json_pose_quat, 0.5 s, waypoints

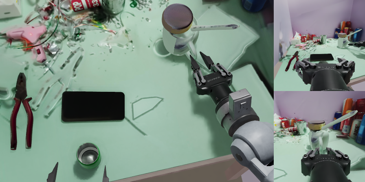R 529 -183 49, 93 12 -35, 12 -99 0, 25. L 305 146 116, 91 -28 -29, -29 -96 0, 102. Camera 103 69 1008, 36 -8 -93, -22 -98 0
{"right": {"position": [0.529, -0.183, 0.049], "rotation": [0.036, -0.819, -0.050, -0.570], "gripper": 0.025}, "left": {"position": [0.305, 0.146, 0.116], "rotation": [0.088, 0.795, -0.119, 0.588], "gripper": 0.102}}

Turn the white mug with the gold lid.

{"right": {"position": [0.552, -0.224, 0.048], "rotation": [0.039, -0.819, -0.059, -0.569], "gripper": 0.027}, "left": {"position": [0.305, 0.145, 0.116], "rotation": [0.089, 0.795, -0.119, 0.588]}}
